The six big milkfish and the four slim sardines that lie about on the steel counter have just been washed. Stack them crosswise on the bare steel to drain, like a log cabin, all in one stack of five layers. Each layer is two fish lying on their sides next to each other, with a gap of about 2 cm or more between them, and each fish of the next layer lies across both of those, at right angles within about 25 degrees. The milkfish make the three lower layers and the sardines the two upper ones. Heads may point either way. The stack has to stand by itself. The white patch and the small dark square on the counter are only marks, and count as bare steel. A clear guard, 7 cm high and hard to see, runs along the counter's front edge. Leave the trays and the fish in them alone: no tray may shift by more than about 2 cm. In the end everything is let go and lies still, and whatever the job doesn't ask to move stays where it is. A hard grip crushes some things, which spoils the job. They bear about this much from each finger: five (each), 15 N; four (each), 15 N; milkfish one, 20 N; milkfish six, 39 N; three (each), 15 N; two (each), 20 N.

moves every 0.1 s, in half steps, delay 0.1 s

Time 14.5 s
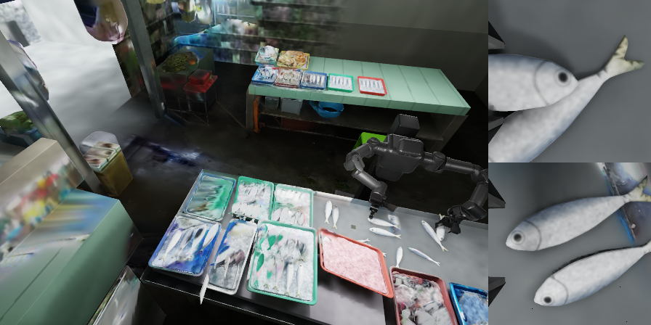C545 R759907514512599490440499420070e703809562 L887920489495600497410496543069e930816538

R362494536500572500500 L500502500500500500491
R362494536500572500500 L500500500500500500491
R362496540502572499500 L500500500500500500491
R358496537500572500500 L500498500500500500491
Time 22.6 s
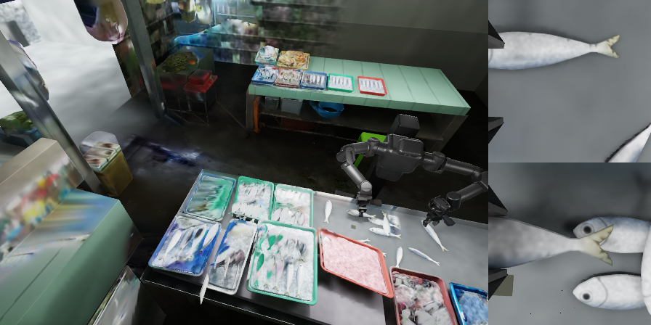C545 R736905515516599497487500401055e693803577 L860906490502599483401500485069e928817534

R549506489500428500500 L565558486502488499500
R549506489500428500500 L527554493
R548508487501428502500 L506530500
R551510488501428502500 L505512503
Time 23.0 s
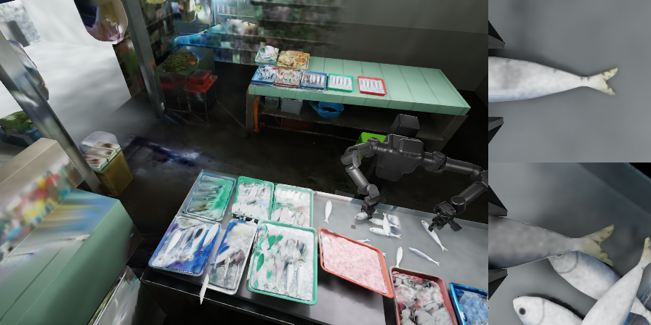C545 R747906512515599506539499408055e699801567 L871915487503599484402499478069e930818538

R549516489501428502500 L504502501
R549518489503428501500 L504502501
R549524489503430501500 L504502501
R550528486500430500500 L504502501
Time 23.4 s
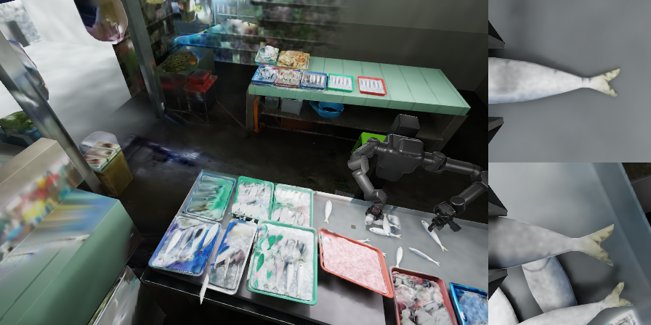C545 R757908510509599513581500441055e709804556 L871916487503599484402499478069e930818537

R543536489500444500500
R533540492500460500500e545552471
R516540497500478500500e523552486
R511538501502492499500
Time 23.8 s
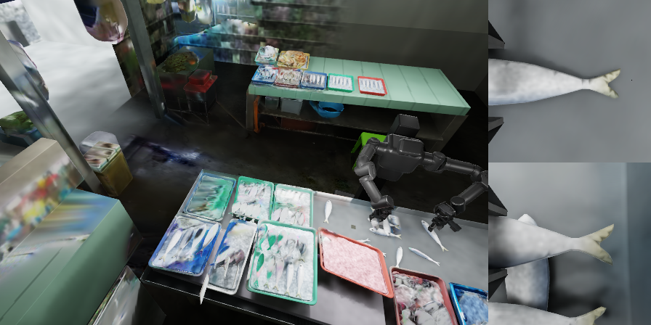C545 R764915508504599514596500474055e720810548 L871916487503599484402500478069e930818538

R504530501
R503522503
R499512504502500499516e497520503
R499506503502500499516e495516504
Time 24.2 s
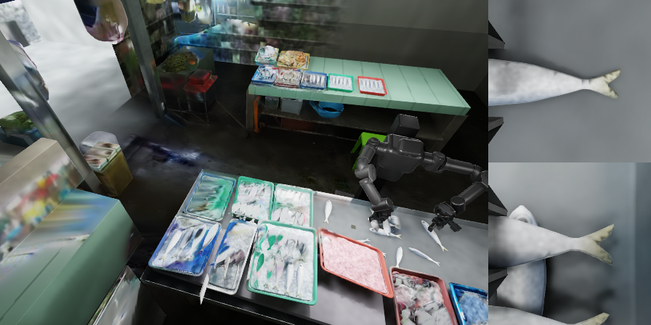C545 R765919507504599515597500476057e722815547 L871916487503599484402500478069e930818538

R499504503500500500512
R499504503
R499504503
R497502503
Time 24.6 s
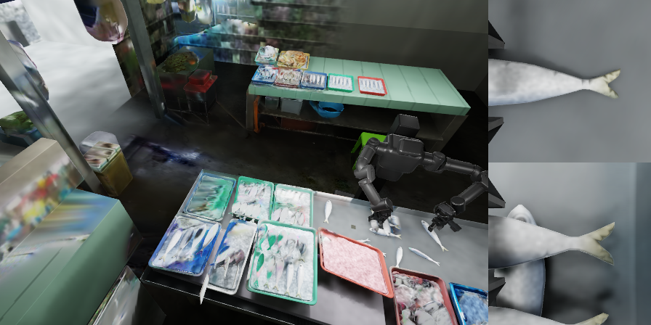C545 R766920508504599515597500476070e721817548 L871916487503599484402500478069e929818537

R499502503
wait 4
R500484500 L499520498502502499500
R500468500 L499538498
R484440503500518500500 L500546500
R469422508500536500500 L501544502
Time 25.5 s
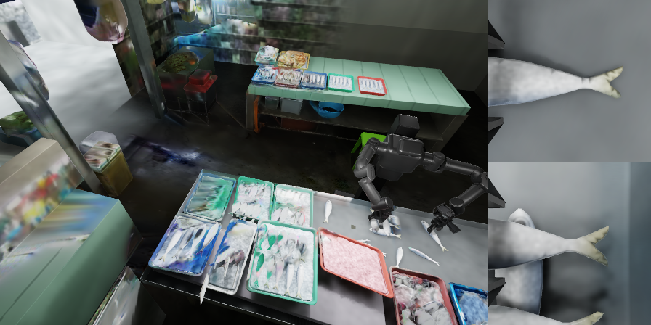C545 R765916509504599516596500474070e718814550 L871921487503599485402500479069e928818535

R446438515497556499500 L501532502499502498495
R438462522497570499500e412476579 L501522502499502498495
R430482531500574500500 L501510502500500500491
R434488530499574498500 L500504500500500500491
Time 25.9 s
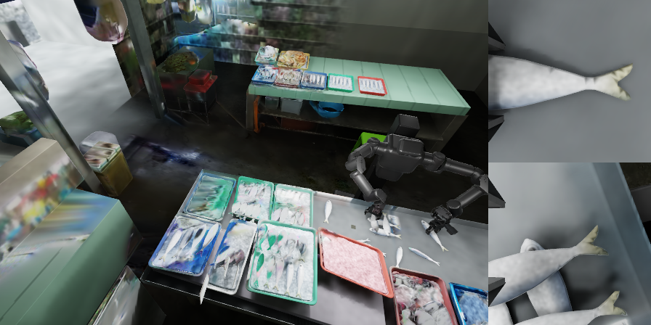C545 R754906512509599512577501436070e704808562 L871926487504599484402501480065e926819532

R433492528499576498500 L498500501501500502491
R432496530500576500500 L498502501501500502491
R432496530500574500500 L500500500500500500491
R434496530500574500500 L500500500500500500491
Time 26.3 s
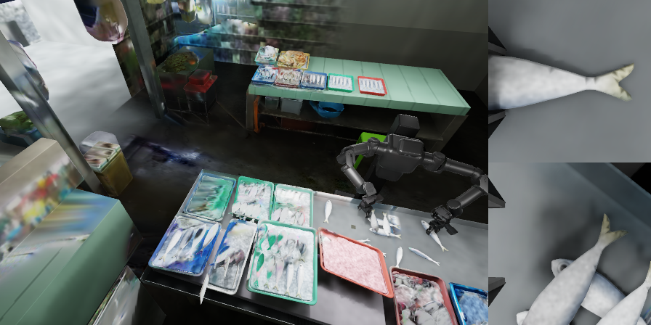C545 R740905518515599505531500405070e692807577 L871927487503599485402500480057e926819532

R433494526498576501500 L500500500500500500495
R435494525497576499500 L500500500500500500495
R433496528499574498500 L500488500500500500495
R433496528500574500500 L500476500500500500506
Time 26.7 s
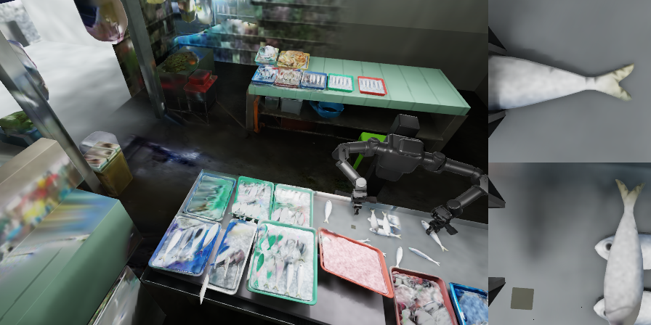C545 R726905523515599496476500403070e686808591 L871927487503599485402500480056e926819532

R433494526500576500500 L487448498
R433494526500576500500 L475426495
R428496523498576501500 L457412497
R428496523498576501500 L447410498
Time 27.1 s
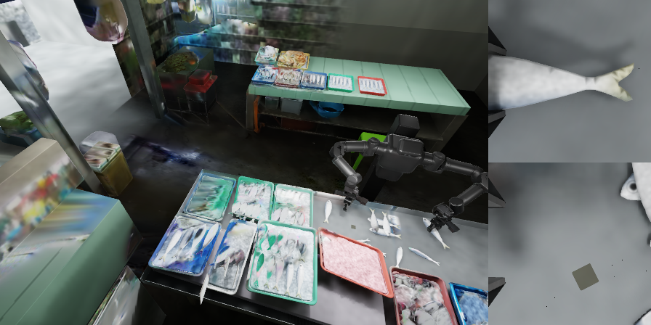C545 R712905529511599489428500430070e684811601 L869916488504599486402501479056e928818535

R426496526500576500500 L453430498
R424496524500576500500 L469450495
R422502525500576500500 L484474497
R422508525500578500500 L492488494
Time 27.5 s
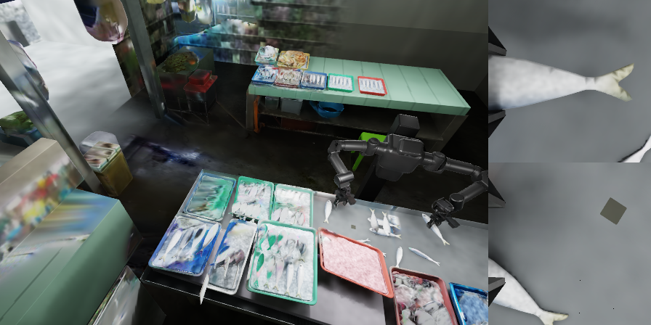C545 R698904535504599485402500478070e683813608 L862905488504599485402501480056e929817535

R426530524501574502500 L497496497
R427550521501568502500 L497496497
R457558516502540499500 L497496499
R479556507502516499500
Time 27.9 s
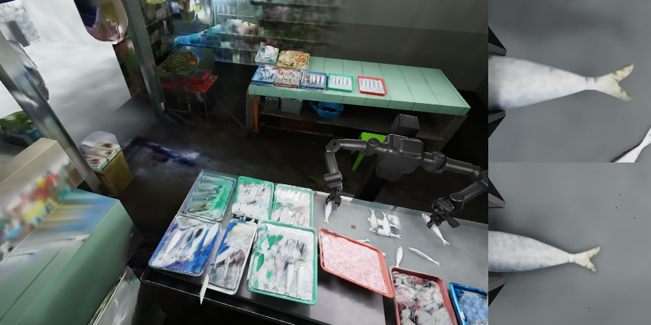C545 R684910538496599485404500526070e683815614 L862904488503599485402500480056e929817535

R497532499
R499512503
hold
hold
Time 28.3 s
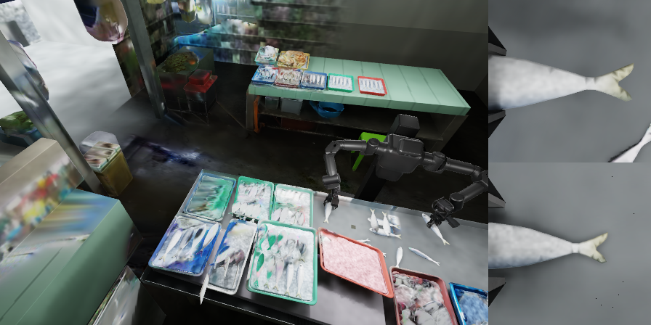C545 R683916539495599486405500530070e683817612 L862904488503599485402500480056e928816534

R495518504498504501500 L481500500500512500500
R494538506498506501500 L460500500500524500500
R497546509 L424498499500546500500
R499542504 L401498498500560500500
R500532500500500500495 L384496497500570500500
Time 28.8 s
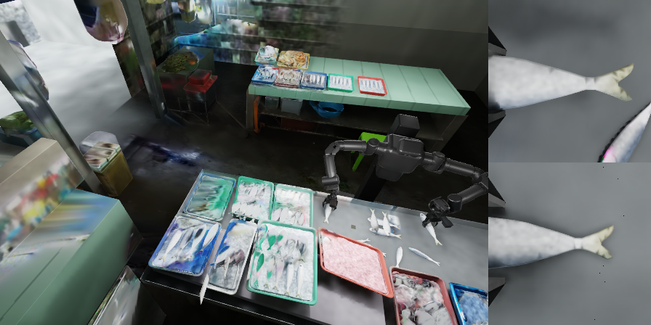C545 R682922539495599485405500533070e683818612 L854904489501599485400500497056e925816529

R499524503503500501495 L382496498500572500500
R498510501502502499491 L380496498498572501500
R498502501500502500491 L380496498498572501500
R500500500500500500491 L378496499500574500500
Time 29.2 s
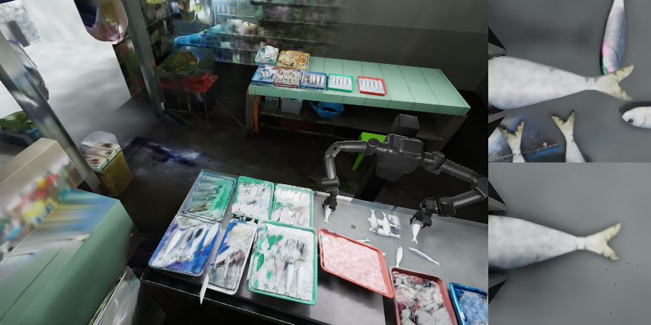C545 R682926539495599486406500533063e684820610 L827903489492599487415500553056e904811509

R500500500500500500491 L379496497500572500500
R498500501500500500491 L379496497498572501500
R500500500500500500491 L380496498497572499500
R500500500500500500491 L379498501499572498500
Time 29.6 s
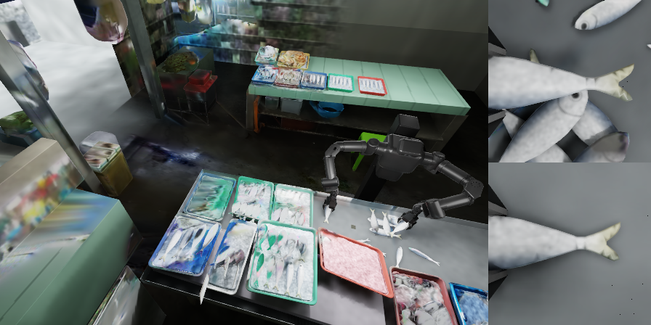C545 R682926539495599485406500533056e684820610 L802903489486599493454500589056e878807499

R500500500500500500495 L377500502500572500500
R497488499500500500495 L381510502500568500500
R496476495500500500495 L386520505500568500500
R506448487498500501506 L416536506499552498500
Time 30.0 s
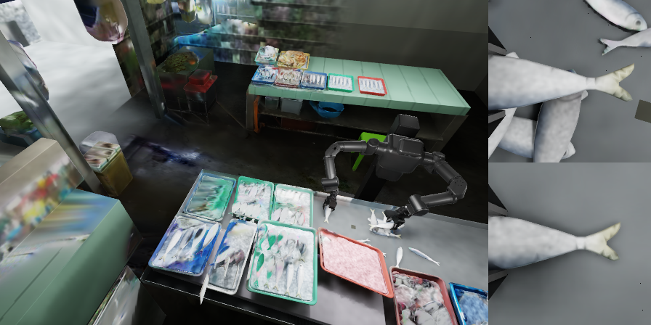C545 R682926540495599486406500533055e684820610 L777903489483599501505500600056e852806498

R516426478 L449550504499534496500
R531412471 L480550502501516497500
R539408471 L496544501e490540503
R534430476 L504532499e502536499
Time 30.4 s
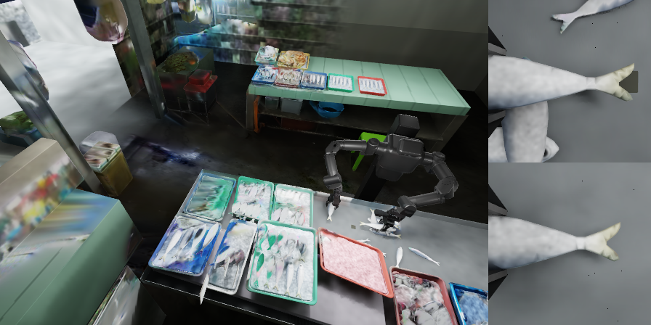C545 R687912537495599486406500533055e683816612 L767911489484599504527501596056e840809500

R524452482 L502524506
R510476493 L501512504502500499514
R503488495 L501504502500500500514
R499496498 L501504504499500498511
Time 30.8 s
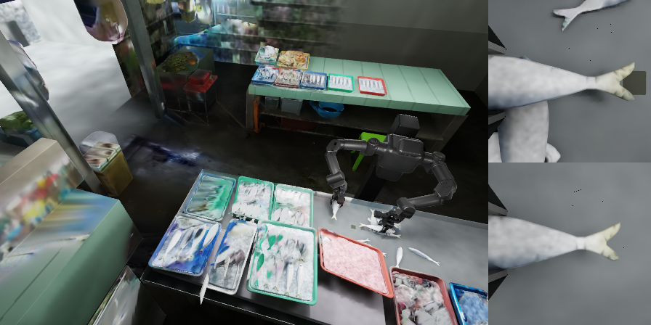C545 R691904534495599485406500533055e683814612 L767915489484599504527500596062e840813500

R499496498 L501504504
R499496498 L501504504
R499496498 L503504501
L503502501
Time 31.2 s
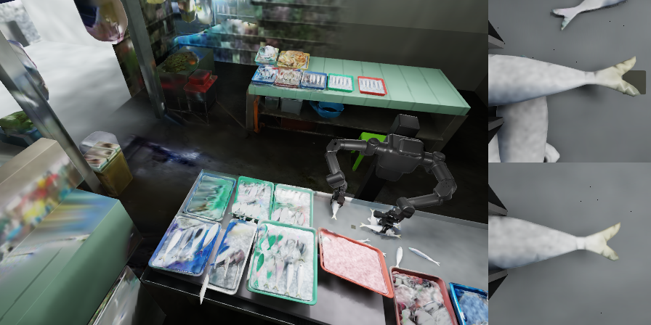C545 R691904534495599485406500533055e683814612 L767915489485599504527501596069e840813500

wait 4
R523500493500490500500 L500486500
R544500486500478500500 L500470500
R586498475500456500500 L513438488501502502500
R612498469500442500500 L528416474501504502500
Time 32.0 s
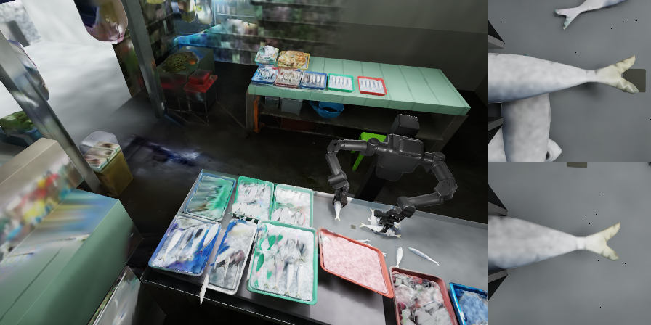C545 R697904532496599485402500522055e683814609 L768911490486599505527499596069e841811500

R633496462500434500500 L564432444499510503500
R633498462500434500500 L591458425496516501500e596468486
R636498461500432500500 L616484415497514499495e602484491
R635498463500432500500 L609492421500514500495
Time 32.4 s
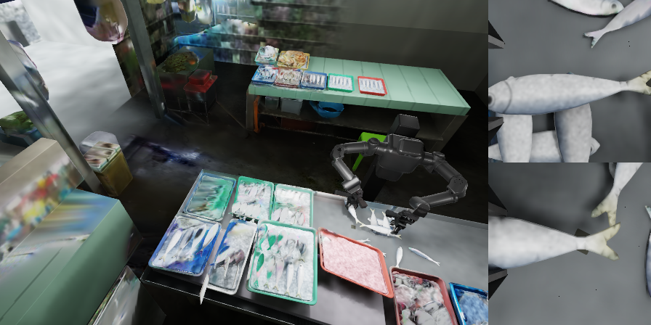C545 R719903526502599484402500482055e685814596 L779901480486599505534500594069e853803498

R637496463500432500500 L612496418500514500491
R637496463500432500500 L614496415500514500491
R636496461500432500500 L616494415497514499491
R636498461500432500500 L616494415497514499493
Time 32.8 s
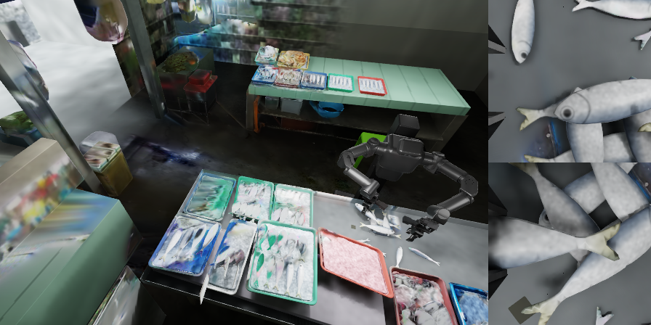C545 R750903517510599488426500433055e696814571 L804899462486599508547500588059e872801498

R633508462500434500500 L612504416500514500495
R628518467501436502500e596480413 L611514414500514500500
R596534478501452502500e579492437 L580558443500508500500
R562546482501468502500 L550594467499504498500
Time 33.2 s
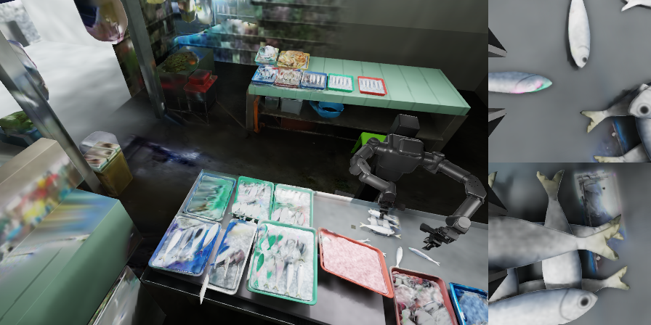C545 R776905510515599494463500407055e712812553 L825901446486599509556500583053e880805499

R525548492501486502500 L519590494
R511542501500494500500 L504564501
R501532502 L496530501
R503524503 L496508501
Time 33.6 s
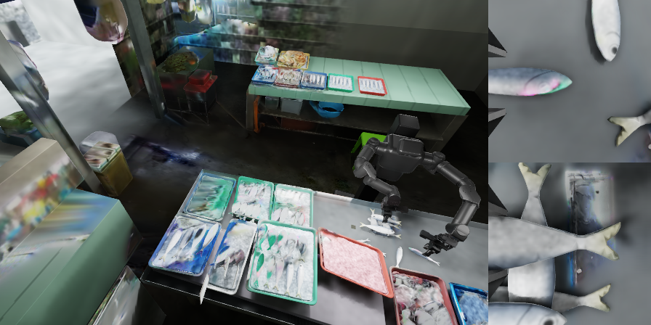C545 R782912508515599495473499404055e719814549 L829916444488599510558499582053e877815498

R503514501502500499516 L497498497
R503506501502500499516 L497498497
R502502499500500500512 L497498497
R501502502 L496498499
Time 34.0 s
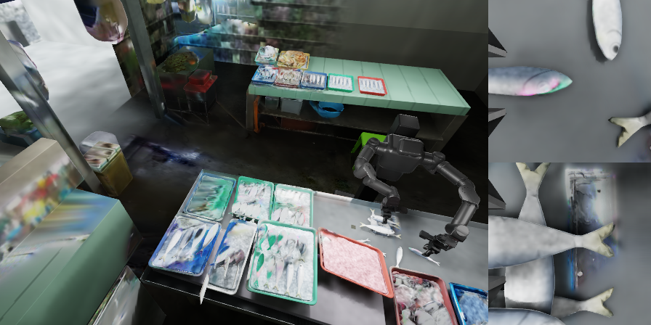C545 R782914508515599496473500404069e720815549 L829916444488599510558499582053e876815498

hold
hold
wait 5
R500486500 L495518504
R500472500 L488536508
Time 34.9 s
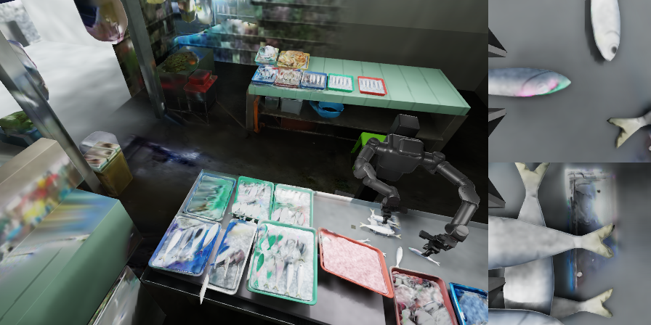C545 R782914509515599496473500404070e719815549 L828917444488599509558500582053e876816498

R489442487497514499500 L491548511
R478422478497528497500 L496546508
R462436460494548495500 L501534504501498502495
R451460451494564495500 L501526502501500502495
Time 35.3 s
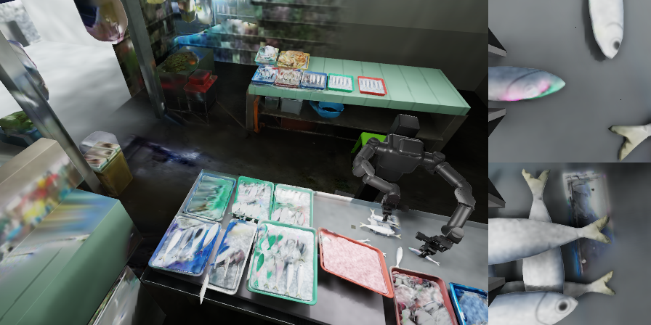C545 R779904507515599493459500409070e716813551 L826924445487599509558500582052e873820498

R443482453496572495495 L501514502500500500491
R443490453496574493495 L501506502500500500491
R441496454496572493493 L501500502500500500491
R439500452494572495500 L502500499500500500491
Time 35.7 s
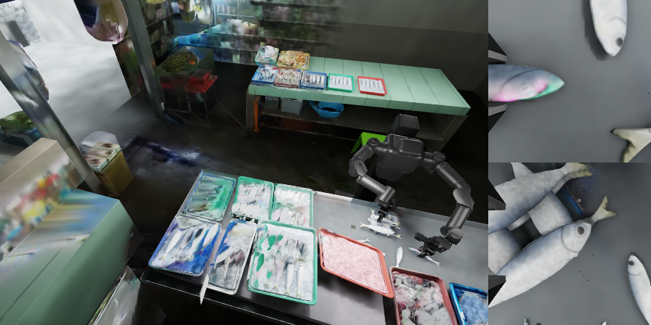C545 R768900498512598483420500440066e710817556 L826927445487599509558501582042e872822498

R439500454493572498500 L502500499500500500491
R440500456493574498500 L502502499500500500491
R440500458493572498500 L503502501502500499491
R439500459494572500500e488510514 L503502501502500499491
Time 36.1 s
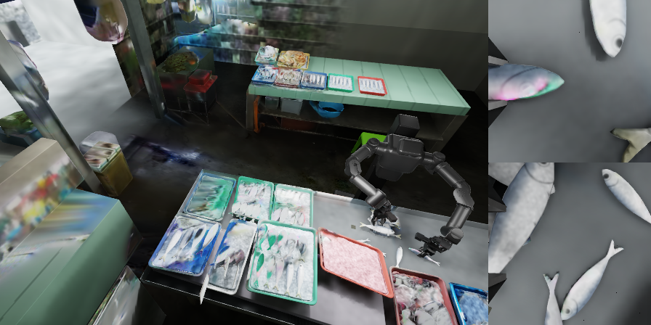C545 R756899488502596474401499489063e706821561 L826926445487599509558501582033e872822498

R440500458494572500500e494510508 L501502502499500498491
R439500459494570502500 L501504502500500500491
R441504460494570502500 L501488502500500500495
R443504459494572502500 L501474502500500500495
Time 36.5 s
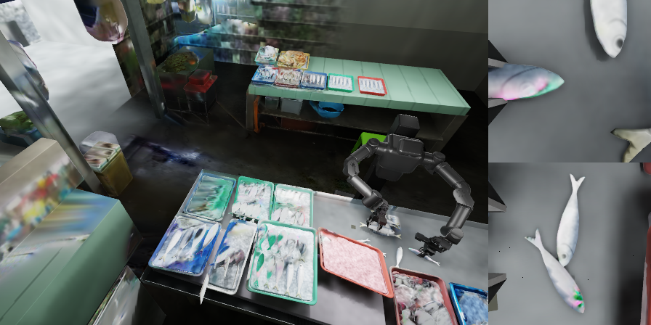C545 R743899479487595472409499541063e705825562 L826926445487599509558500582030e873821498

R443514459495572504500 L502432499500500500495
R440524456495572504500 L505400494500500500506
R448558462497552503500e547518464 L503378491
R454586468499534503500e554522464 L504374492
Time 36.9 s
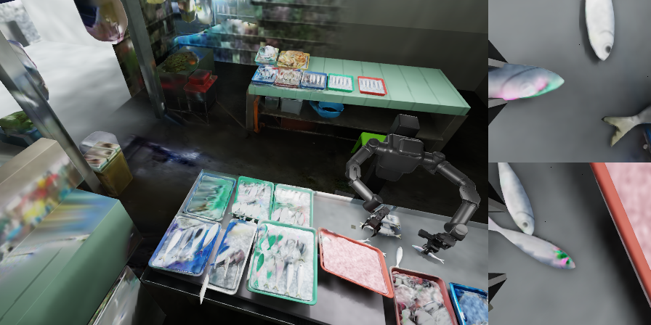C545 R731903471472594479439500580063e710830559 L827913445488599509558500582030e878813498

R463574482501516504500 L504400492
R479556492501506502500 L502430493
R492528496 L501468497
R497510499 L501488497
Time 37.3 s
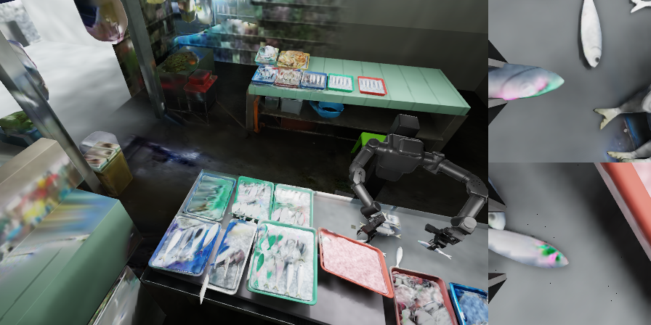C545 R725916467469593482449500586063e717834555 L828896444487599508558501582030e883803500

hold
hold
hold
hold
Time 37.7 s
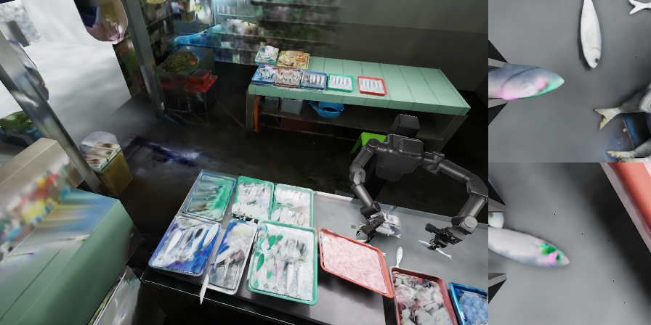C545 R725917467469593482449500586063e718834554 L828895444487599508558501582030e883802500

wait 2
R483504493 L489498512500488500500
R464510486500504500500 L478500524500474500500
R461528489 L456500546500456500500
R474544491 L442498561500440500500
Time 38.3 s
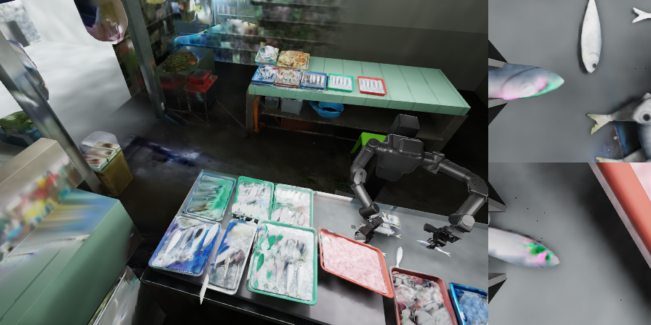C545 R720918465469593482449500586063e720835554 L826895447486599507544500590030e883801500

R489546506 L429494573500434500500
R492536513 L428494576500432500500
R493520523 L426498578501432502500
R491510532 L433500566501440502500
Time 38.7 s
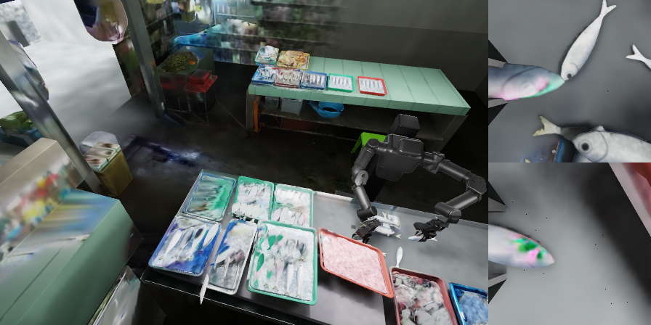C545 R718925466469593482450500586063e722837553 L813895460485599498494501600030e880800499

R495504525 L453498549503460501500
R495506525 L451498551503454501500
R493506532 L444502556501440502500
R493506525 L456502548502454499500
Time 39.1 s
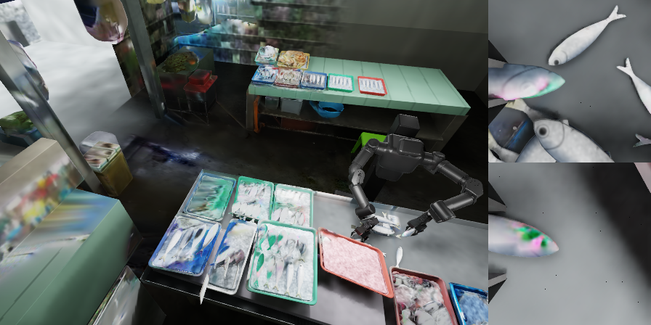C545 R717926470469593482450500587063e717838557 L803895471485599493459500591030e875806498

R495506525 L456506554501446497500
R495504531 L445508564499432498500
R495490525502502499495 L441522580504430499500
R497476511502500499495 L441528580502432499500
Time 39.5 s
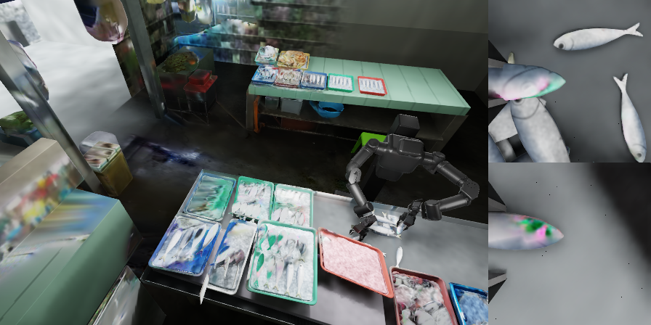C545 R716926475469593482450500587062e712837560 L792895482490599487422500563030e873810497

R501452491501500496494 L452540568502448499500
R503436482504500492500 L462548558504462499500
R505452471505498488500 L481546533502480499500
R504478465506498486500 L492540519
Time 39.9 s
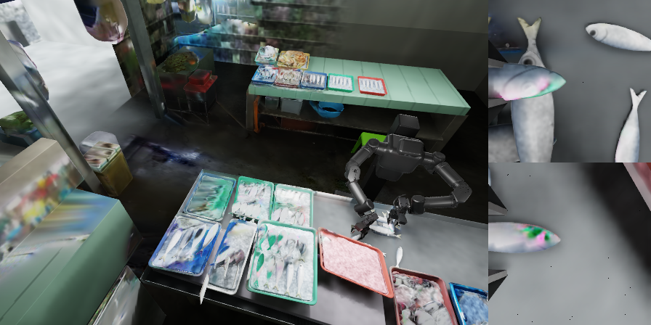C545 R717917474473595484449500586056e711834560 L783903492495599485405500532030e867818497

R502496479506500492500 L500530506
R497496490 L499524504
L499512503500498500521
L499504503500498500521
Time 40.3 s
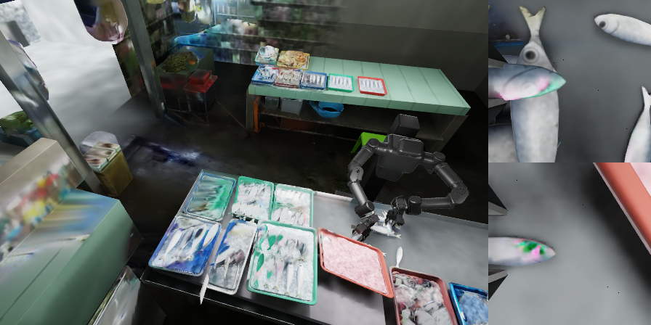C545 R717916470477596487449500586056e714832556 L783908494495599485405500530032e865821497

L499502503500500500515
hold
hold
hold
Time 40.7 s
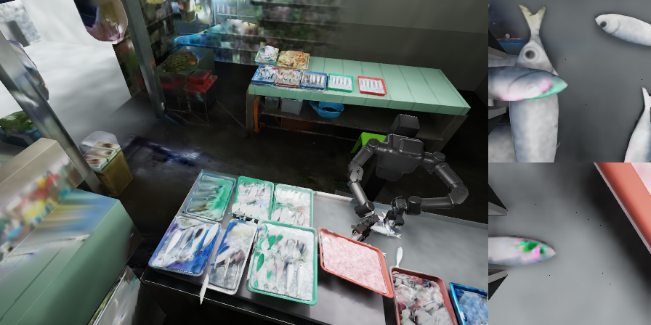C545 R717916470477597487449500586056e714832557 L783908494495599485405500530049e865821497

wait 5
R497518509503502495500 L500484500
R491536518505504490500 L500470500
R492548515504502492500 L502440479498502501500
R495548506 L506422458496506501500
R503538501502500499495 L511440408491510505500
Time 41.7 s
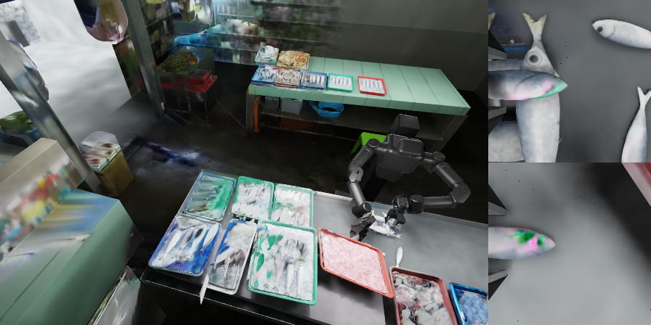C545 R715922472482598489450500587056e715834557 L783901493495599485405501532049e866818497

R501528502503500501495 L519472374489512506500
R503514501500500500491 L528496357487510504500
R503508501500500500491 L528506359487512504500
R501504502500500500491 L526522364489512504500
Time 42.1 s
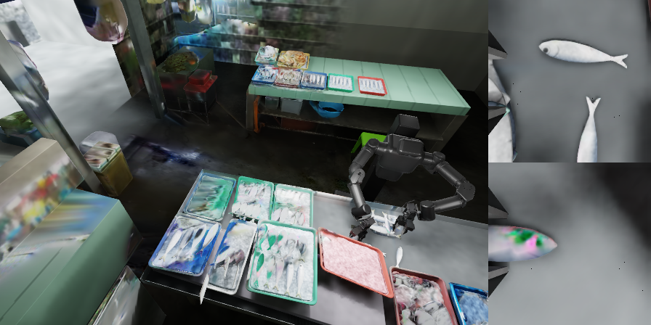C545 R715926472482598490450500587048e718836555 L786896469489597478409499542049e868813497

R503504501500500500491 L522532365489512504500
R503504501500498500491 L512564400492508502500
R501504502500498500491 L505594431
R501504504500500500491 L499588471
